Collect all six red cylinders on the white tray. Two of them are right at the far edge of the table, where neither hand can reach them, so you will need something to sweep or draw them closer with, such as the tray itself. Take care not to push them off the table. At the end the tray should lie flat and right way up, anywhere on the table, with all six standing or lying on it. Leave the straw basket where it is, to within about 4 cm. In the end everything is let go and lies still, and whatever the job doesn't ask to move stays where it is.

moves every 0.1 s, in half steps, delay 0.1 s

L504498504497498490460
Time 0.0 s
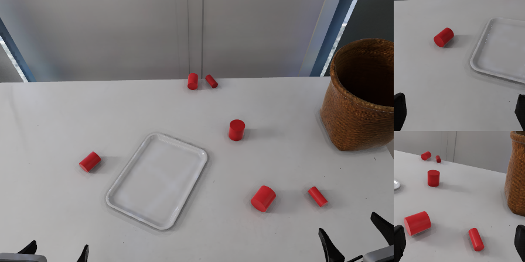C553 R571641304477527594595487527100 L434653296501543590600508496100

L510496509495494480460
L521492521488486455460
L532484534486482437460
L545484549480474423467
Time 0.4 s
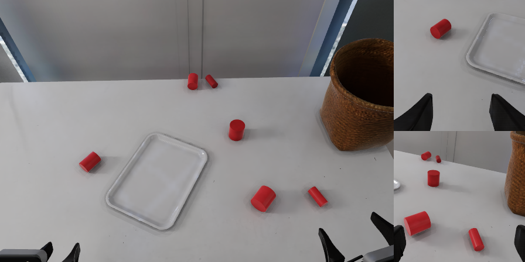C553 R571641304477527594595487527100 L436654297503550587600495499045

L553490559477468417484
L561504564473464416500
L564514566471460416500
L569534562466456420500
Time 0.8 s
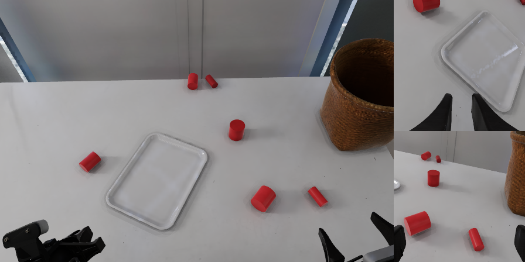C553 R571641304477527594595487527100 L446656306516561577583450522021

L561538554470456434500
L548534541477466447500
L552546535475468449500
L566564532467468444500
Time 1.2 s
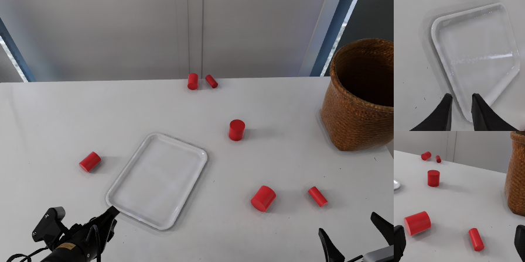C553 R571641304477527594595487527100 L454663313520569570555433550021

L565558526471472452500
L551548517476478463500
L529524512489488479500
L516510507497494490500
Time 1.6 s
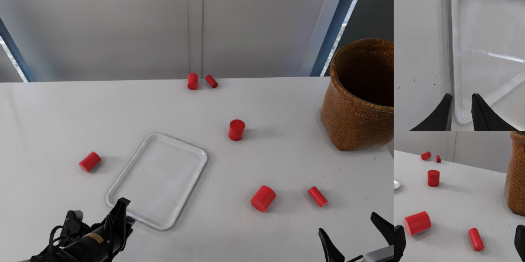C553 R571641304477527594595487527100 L462672315526574562533433567021

L510502507
L508500504
L506498506
L504498506
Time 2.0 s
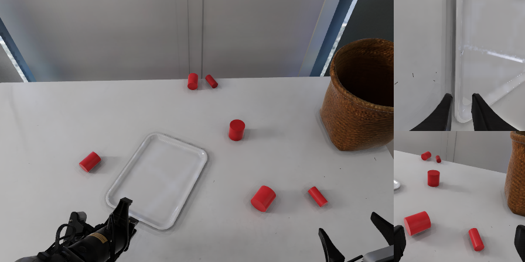C553 R571641304477527594595487527100 L463673315527574561531433568021

L502498504
hold
hold
hold
